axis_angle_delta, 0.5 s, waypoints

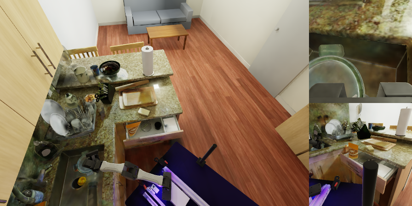R 632 -133 121, 49 -62 -61, -84 -52 -14, 13. Camera 81 210 1426, 6 -62 -78, -100 -9 0

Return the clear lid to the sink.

position: -0.7 0.4 -4.3; rotation: -0.26 0.92 -0.29 3.1; gripper: 0.0
